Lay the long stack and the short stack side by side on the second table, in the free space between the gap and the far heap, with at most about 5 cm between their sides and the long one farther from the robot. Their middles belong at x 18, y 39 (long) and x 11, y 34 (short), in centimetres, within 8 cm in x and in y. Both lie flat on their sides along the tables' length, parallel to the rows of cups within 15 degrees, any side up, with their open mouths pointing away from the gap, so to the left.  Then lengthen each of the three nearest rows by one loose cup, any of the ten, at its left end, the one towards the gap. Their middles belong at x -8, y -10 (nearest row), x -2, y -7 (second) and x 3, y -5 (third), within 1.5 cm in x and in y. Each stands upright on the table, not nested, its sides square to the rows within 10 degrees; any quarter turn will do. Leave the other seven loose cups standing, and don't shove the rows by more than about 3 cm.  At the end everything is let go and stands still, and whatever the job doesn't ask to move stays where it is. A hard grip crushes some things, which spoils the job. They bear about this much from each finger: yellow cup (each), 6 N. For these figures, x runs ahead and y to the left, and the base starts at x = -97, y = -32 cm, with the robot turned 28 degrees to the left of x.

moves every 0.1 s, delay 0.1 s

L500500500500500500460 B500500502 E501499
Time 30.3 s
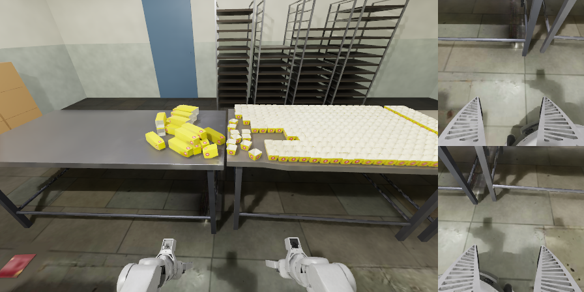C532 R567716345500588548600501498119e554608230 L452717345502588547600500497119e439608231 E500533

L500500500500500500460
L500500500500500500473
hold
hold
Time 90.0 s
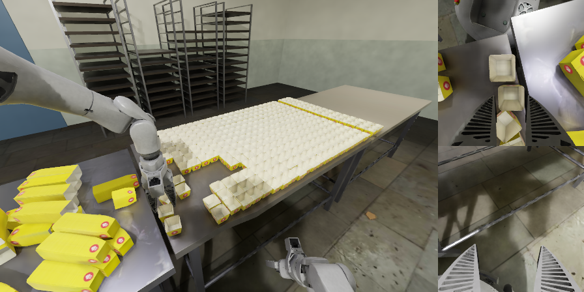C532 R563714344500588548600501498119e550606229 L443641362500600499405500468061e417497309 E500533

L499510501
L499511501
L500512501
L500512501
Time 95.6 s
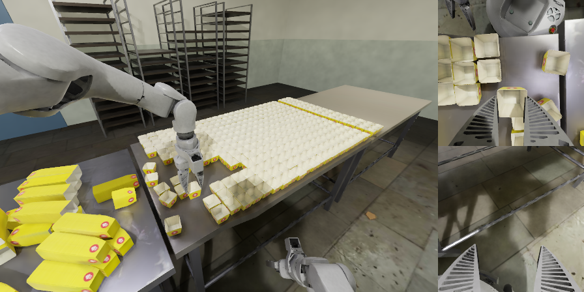C532 R563714344500588548600501498119e550606229 L470633379500600500412500452053e439502317 E500533

L514503508
L513504508500498500500
L513507506
L513508506500498500500
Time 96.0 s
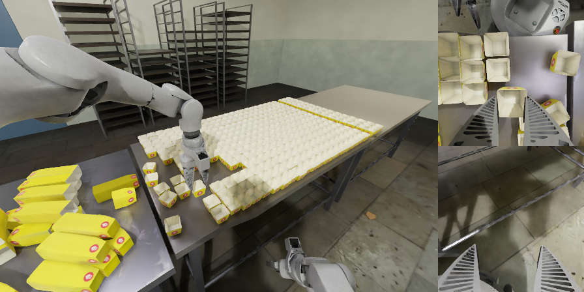C532 R563714344500588548600501498119e550606229 L474634382500600500413500450053e443506318 E500533

L512509505
L511510505501498500500
L509512504e515510502
L509513504e516512502
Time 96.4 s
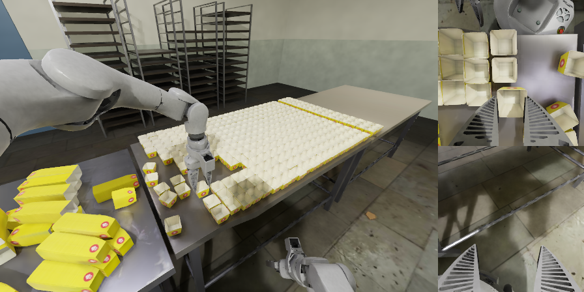C532 R563714344500588548600501498119e550606229 L477638384500600500415500448053e447509319 E500533

L508513504
L506514502
L504510501
L503509500
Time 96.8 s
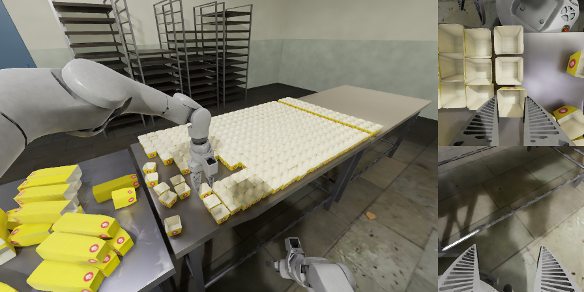C532 R563714344500588548600501498119e550606229 L479642385500600500415500447053e451513320 E500533

L502510501
L502510501
L501509501
L501508502
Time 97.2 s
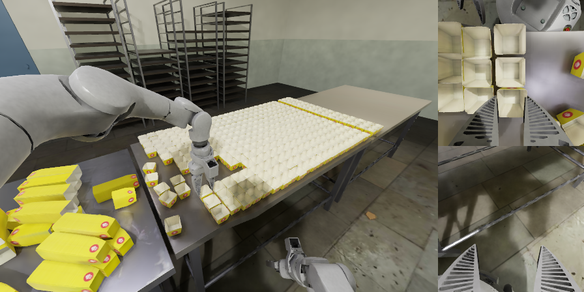C532 R563714344500588548600501498119e550606229 L480645385501600500415500447053e452516320 E500533

L501505501500500500513
L501503500500500500513
L500498500500501500508
L500496500
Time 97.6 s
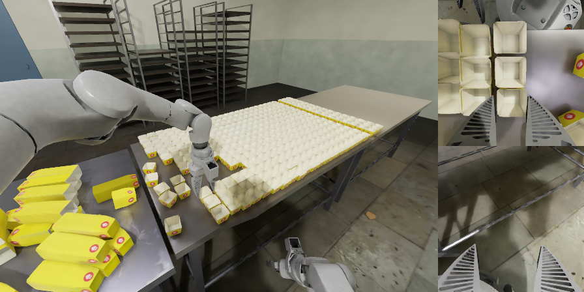C532 R563714344500588548600501498119e550606229 L480647385501600500415500447064e453517320 E500533

L499491500
L499487501
L499485502
L500485501
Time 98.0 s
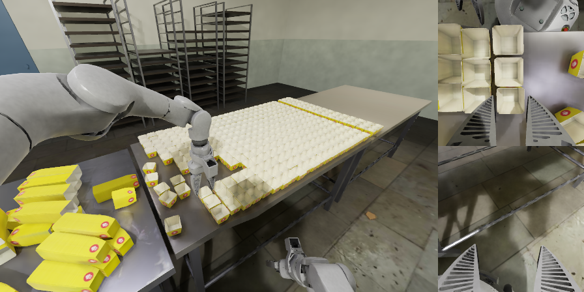C532 R563714344500588548600501498119e550606229 L479643385500600500414500448065e452514320 E500533

L501491501
L501496502e504496499
L502499501e505498499
L504498503
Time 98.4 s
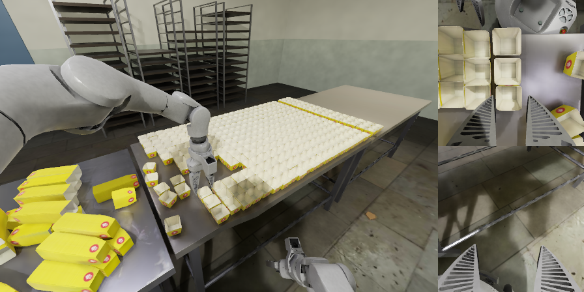C532 R563714344500588548600501498119e550606229 L479641385500600499415500448065e452512320 E500533

L503499502
L502500501
hold
hold
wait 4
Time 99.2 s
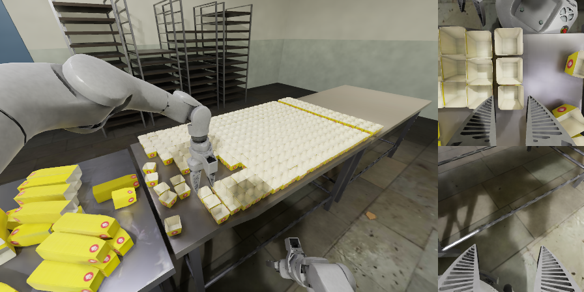C532 R563714344500588548600501498119e550606229 L480640385500600500415500448065e452510319 E500533

L497486499e495489498
L492453495500499500500e483464492
L487426491e473445485
L489432493e476452484
L494464498e487476491
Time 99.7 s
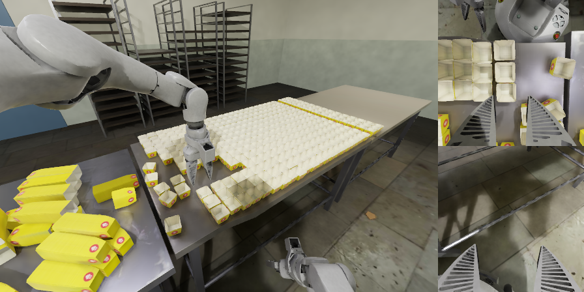C532 R563714344500588548600501498119e550606229 L477623382500600499415500448065e447499317 E500533

L498489500
hold
hold
hold
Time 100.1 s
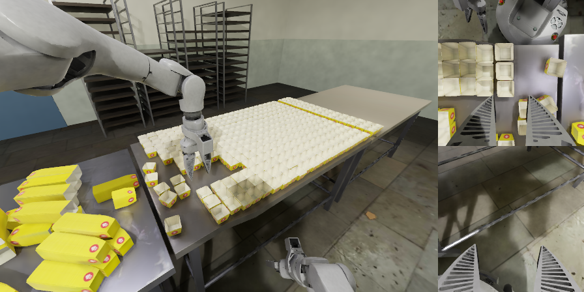C532 R563714344500588548600501498119e550606229 L476617381500600500415500448065e444494314 E500533

hold
hold
hold
hold
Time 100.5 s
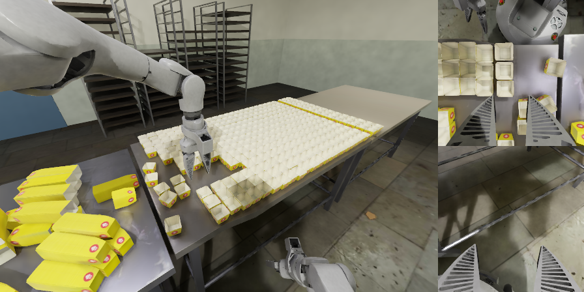C532 R563714344500588548600501498119e550606229 L476617381500600500415500447065e444494314 E500533

hold
hold
hold
hold
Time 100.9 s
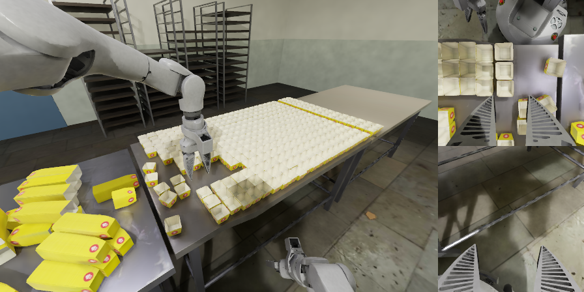C532 R563714344500588548600501498119e550606229 L476617381500600500415500447065e444494314 E500533

hold
hold
hold
hold
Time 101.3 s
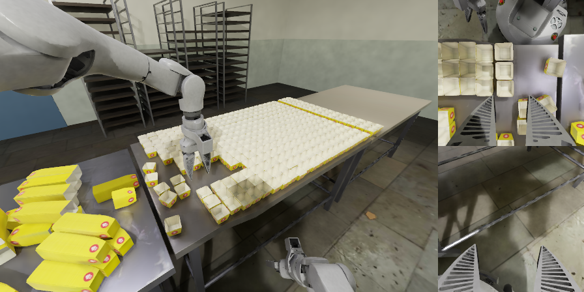C532 R563714344500588548600501498119e550606229 L476617381500600500415500447065e444494314 E500533

done
